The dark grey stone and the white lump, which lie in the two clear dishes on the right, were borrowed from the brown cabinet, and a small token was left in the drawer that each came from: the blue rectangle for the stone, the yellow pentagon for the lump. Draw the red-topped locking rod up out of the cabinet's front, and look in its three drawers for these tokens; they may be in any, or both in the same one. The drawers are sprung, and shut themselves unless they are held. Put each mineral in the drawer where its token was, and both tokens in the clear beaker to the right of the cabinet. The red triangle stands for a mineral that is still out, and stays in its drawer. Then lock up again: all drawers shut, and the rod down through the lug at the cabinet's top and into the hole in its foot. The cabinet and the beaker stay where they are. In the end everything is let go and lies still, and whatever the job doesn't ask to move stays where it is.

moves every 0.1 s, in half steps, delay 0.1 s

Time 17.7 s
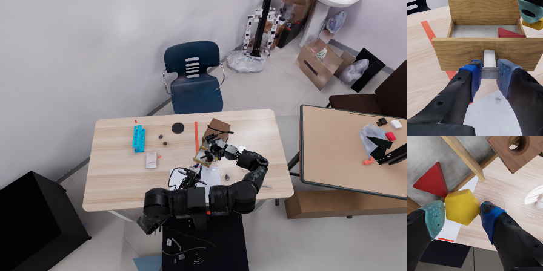C563 R515802371502600509594495534031e560749338 L494803364543520588590498457013e435772283

R567494521504512496490
R565498531504514500490
R566502537504518500490
R564508541504520500490
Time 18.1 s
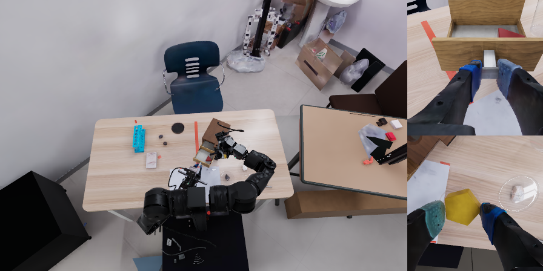C563 R528802375505599510596492527031e566747335 L494803364543520588590498457013e435772283

R560510547506520504490
R560510547506520504490
R562510547506520502490
R560512549506520504490
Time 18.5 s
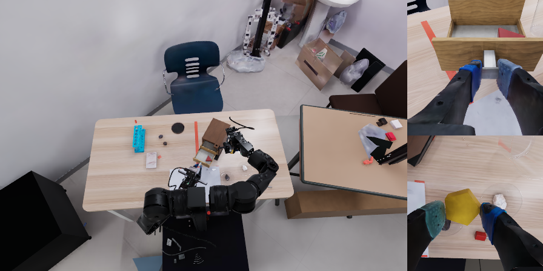C563 R541805384504599512599494513031e567747334 L494803364543520588590498457013e435772283

R558512547506520504490
R550508542506518504490
R536504536506514504490
R530502534506512504490
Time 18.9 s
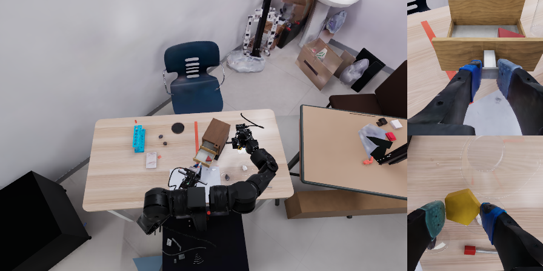C563 R551809390504599513600496503031e567747334 L494803364543520588590498457013e435772283

R525500529504508504490
R521498523504508502490
R513496517504506502490
R507496514
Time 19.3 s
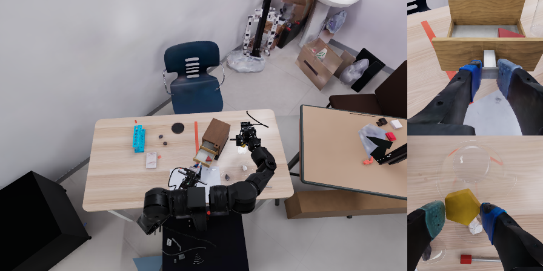C563 R556810394503599514600497497031e565747336 L494803364543520588590498457013e435772283

R507496516504504502490
R509494518504506502490
R509494518504504502490
R509496518504504502490
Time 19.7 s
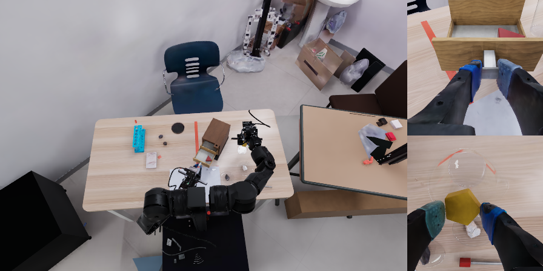C563 R558811396503599514600498495031e564747337 L494803364543520588590498457013e435772283

R507496514
R504494510
R500492508
R498492508
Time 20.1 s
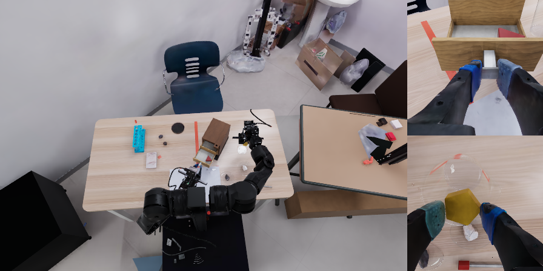C563 R559811397503599515600498493031e563746338 L494803364543520588590498457013e435772283

R498492508
R498494506
R498496504
hold
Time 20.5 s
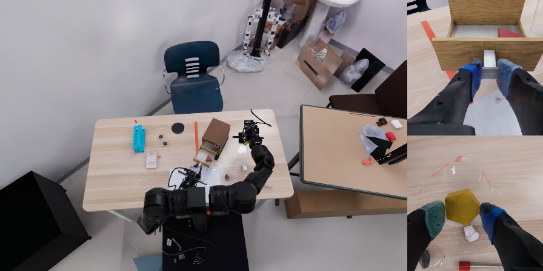C563 R559811398503599516600499493031e563746338 L494803364543520588590498457013e435772283

hold
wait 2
R498512498
R496524496
R496532492
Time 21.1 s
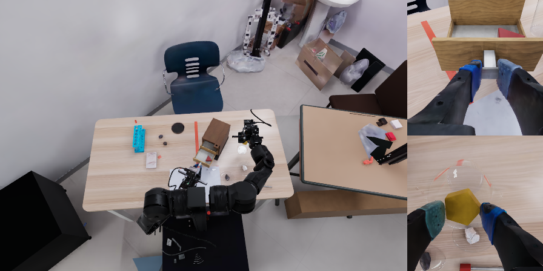C563 R558811399502598517600499493031e563746338 L494803364543520588590498457013e435772283

R501536488
R502524492498502500514
R502510494498502498507
R504504496
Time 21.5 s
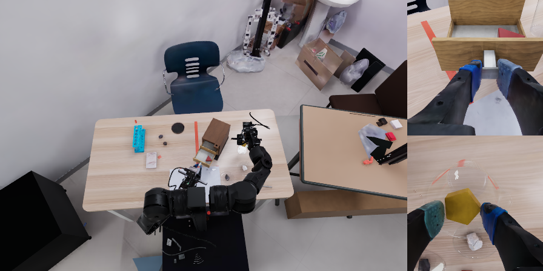C563 R558815398502599517600500493036e561748338 L494803364543520588590498457012e435772283

R504504496
R502504496
R502504496
R502502496
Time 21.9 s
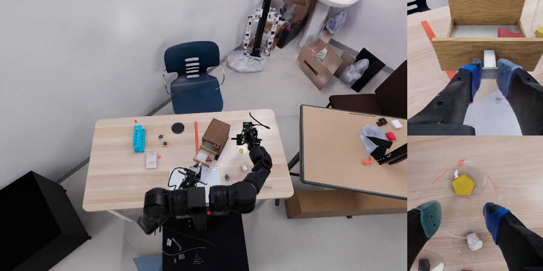C563 R558816398502599517600499493038e561748338 L494803364543520588590498457012e435772283

hold
hold
R502482498
R500464496502500500500
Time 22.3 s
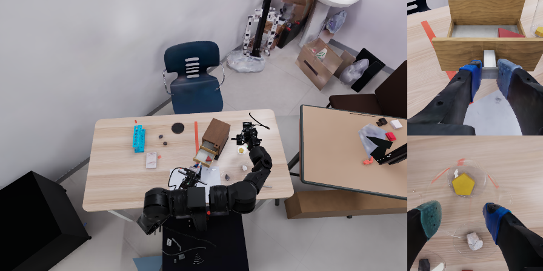C563 R557815398502599517600499493038e562748337 L494803364543520588590498457012e435772283

R503468476510508500500
R504478454516514501500
R501508434512502501507
R497524434510488500507
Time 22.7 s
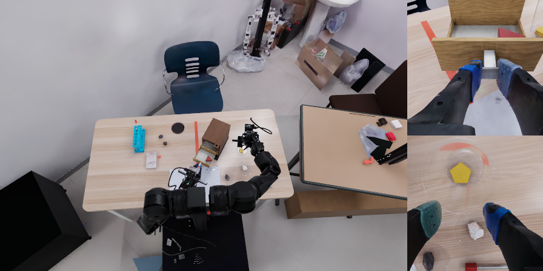C563 R558811391504597524599500487039e570748329 L494803364543520588590498457012e435772283

R499532432508486500500
R504520456506492500500
R504522462502490500500e510508464
R502524466504486500500e508510466
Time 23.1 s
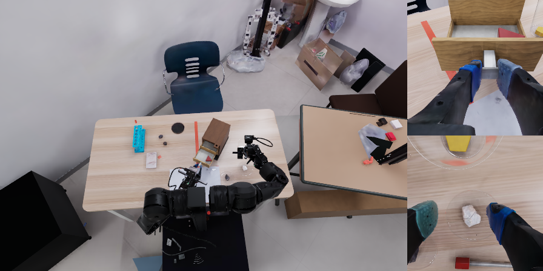C563 R558817380501596528600500494044e576748318 L494803364543520588590498457012e435772283

R504530458500486498500
R504524466500488498500
R503516476502490500500
R503508486502494500500
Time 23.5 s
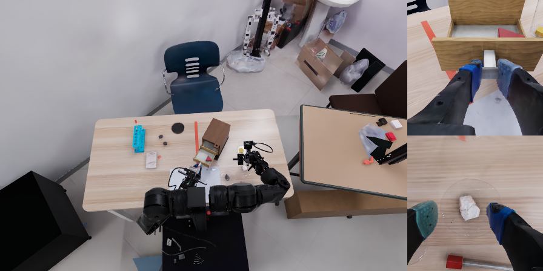C563 R558821374499595530600501503044e578749314 L494803364543520588590498457012e435772283

R505508486500494498500
R503508488500494498500
R503510484500494498500
R503510486500494500500
